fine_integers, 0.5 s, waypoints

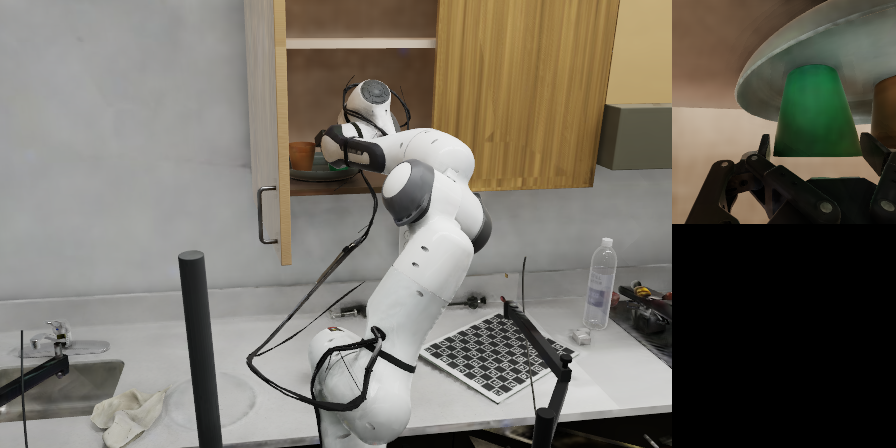R 741 -261 585, 85 -7 -53, 8 100 -1, 88. Camera -786 341 907, 88 -35 -32, -36 -93 0
74122,-26111,58506,748,21285,-566,8820

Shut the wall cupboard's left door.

70498,-25767,65006,755,21189,-549,8820
